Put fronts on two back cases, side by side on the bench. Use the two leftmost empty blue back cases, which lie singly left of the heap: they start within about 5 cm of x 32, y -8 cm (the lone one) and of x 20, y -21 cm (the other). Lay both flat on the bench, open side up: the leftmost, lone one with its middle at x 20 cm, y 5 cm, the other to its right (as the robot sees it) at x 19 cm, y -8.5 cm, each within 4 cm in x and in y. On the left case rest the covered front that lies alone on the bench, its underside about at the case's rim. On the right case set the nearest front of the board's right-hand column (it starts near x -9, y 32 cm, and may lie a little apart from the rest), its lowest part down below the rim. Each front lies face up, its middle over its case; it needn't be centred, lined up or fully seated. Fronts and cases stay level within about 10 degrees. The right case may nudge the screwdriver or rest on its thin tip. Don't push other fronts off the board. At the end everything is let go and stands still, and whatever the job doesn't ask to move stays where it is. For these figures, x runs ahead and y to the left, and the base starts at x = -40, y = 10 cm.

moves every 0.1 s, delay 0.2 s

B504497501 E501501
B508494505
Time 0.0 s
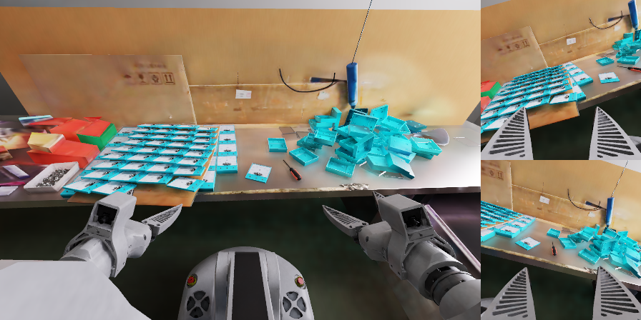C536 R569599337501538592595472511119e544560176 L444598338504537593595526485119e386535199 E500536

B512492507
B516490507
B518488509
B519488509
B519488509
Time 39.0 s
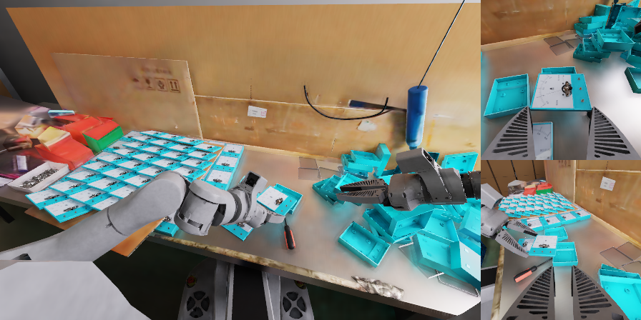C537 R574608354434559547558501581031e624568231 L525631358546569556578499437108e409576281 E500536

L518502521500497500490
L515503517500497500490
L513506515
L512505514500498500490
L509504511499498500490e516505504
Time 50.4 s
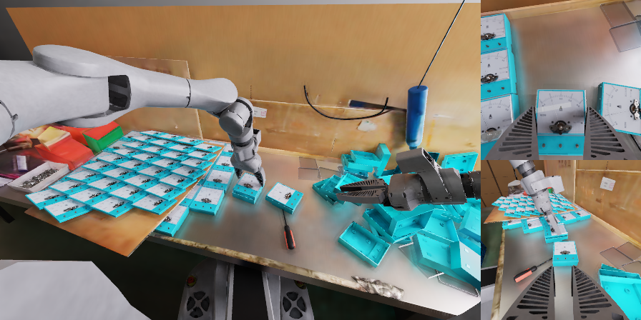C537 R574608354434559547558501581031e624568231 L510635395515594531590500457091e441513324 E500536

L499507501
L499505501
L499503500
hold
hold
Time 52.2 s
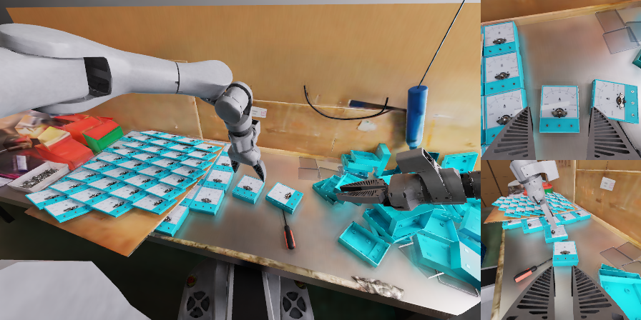C537 R574608354434559547558501581031e624568231 L507620388514594530590500457107e434505322 E500536

L494481492
L498492499e499489497
L499498500e503493499
L502496500
L502498500
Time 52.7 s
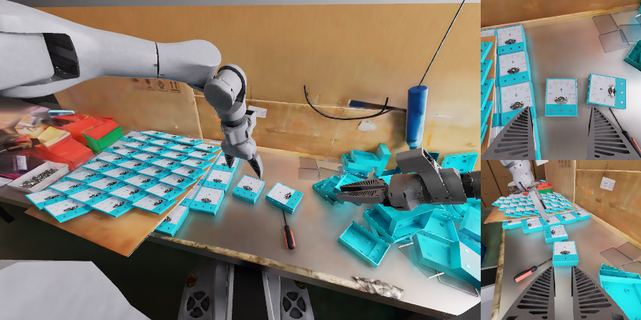C537 R574608354434559547558501581031e624568231 L504613384514594531590501457107e428499319 E500536

L502499500
hold
hold
hold
hold
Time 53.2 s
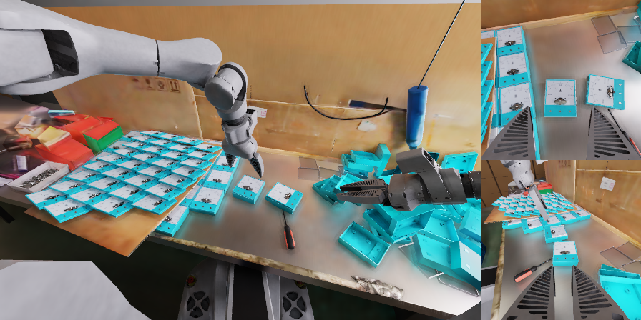C537 R574608354434559547558501581031e624568231 L505612384514594531590500457107e428499319 E500536

hold
hold
hold
hold
hold
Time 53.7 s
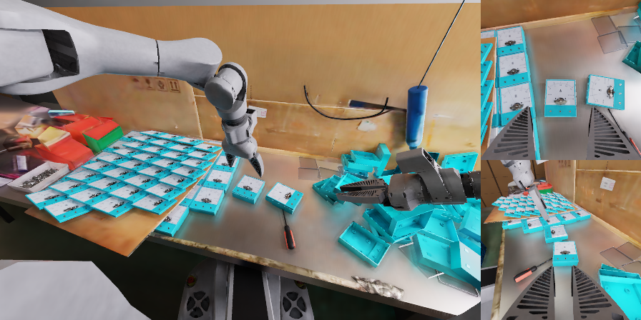C537 R574608354434559547558501581031e624568231 L505612384514594531590500457107e428499319 E500536

hold
hold
hold
hold
hold
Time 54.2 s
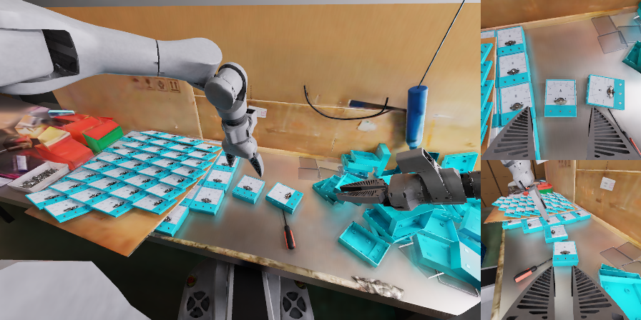C537 R574608354434559547558501581031e624568231 L505612384514594531590500457107e428499319 E500536

done
